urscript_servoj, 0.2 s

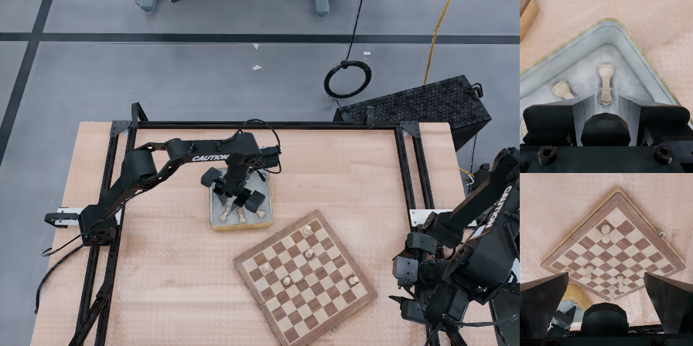R joints 54 70 66 -77 20 66, -138 -289 202, 9 37 -93, -98 22 0, 79. L joints 22 133 101 -78 16 -34, 86 110 34, -37 22 -90, 50 86 0, 24. Camera -246 17 1069, 39 0 -92, 0 -100 0
servoj([0.9453, 1.2270, 1.1523, -1.3447, 0.3515, 1.1527]) # right
rq_move(3) # right
servoj([0.3848, 2.3195, 1.7578, -1.3593, 0.2791, -0.5997]) # left
rq_move(179) # left

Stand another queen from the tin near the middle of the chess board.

servoj([0.3837, 2.3314, 1.7381, -1.3290, 0.2828, -0.5998]) # left
rq_move(175) # left
